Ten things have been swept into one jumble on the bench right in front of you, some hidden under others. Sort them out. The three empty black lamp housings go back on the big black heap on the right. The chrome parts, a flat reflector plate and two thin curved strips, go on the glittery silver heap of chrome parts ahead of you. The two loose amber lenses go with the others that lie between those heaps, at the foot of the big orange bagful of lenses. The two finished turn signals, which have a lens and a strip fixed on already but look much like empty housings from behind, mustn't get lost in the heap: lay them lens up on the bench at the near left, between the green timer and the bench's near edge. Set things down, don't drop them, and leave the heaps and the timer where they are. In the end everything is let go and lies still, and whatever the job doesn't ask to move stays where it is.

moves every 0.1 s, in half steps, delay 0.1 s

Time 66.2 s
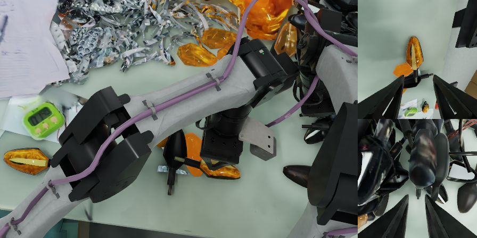C568 R593694338540592499498500400030 L533686308497596472481472406056

L498500493
L498500496
hold
hold
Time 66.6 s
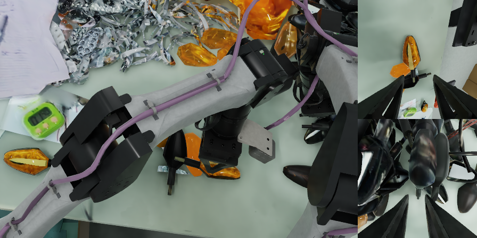C568 R593694338540592499498500400030 L532686307496595470481470407056

hold
L512524508501500498513
L519546511504502498513
L522554511504502498508
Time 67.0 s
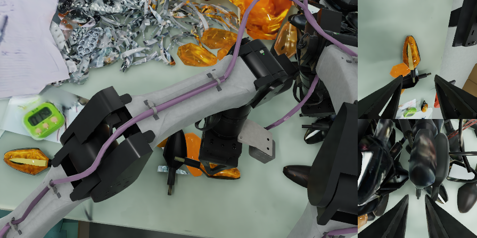C568 R593694338540592499498500400030 L533688307496595470481469407068

L520556507
L513550503
L507546501
L504544501
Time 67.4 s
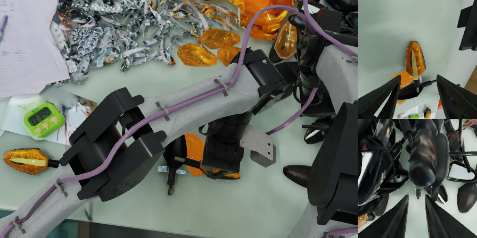C568 R593694338540592499498500400030 L535695307496595470480470407069

L504538501
L503534503
L502534501
L500532500
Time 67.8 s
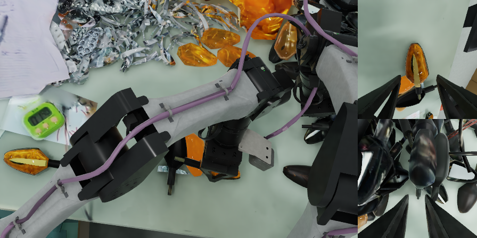C568 R593694338540592499498500400030 L536698307497596471479471407069

L498530499
L498530499
L500524500
L498520499
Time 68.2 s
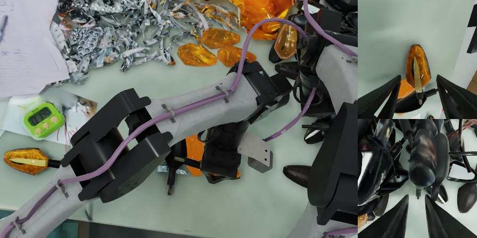C568 R593694338540592499498500400030 L536700306497596471478471407069

L499516502
L497514500
L497514500
L496514502
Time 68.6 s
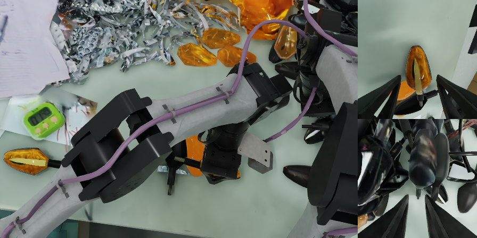C568 R593694338540592499498500400030 L536701307497596471478471407069

L497512500
L497508500
L499504502
hold
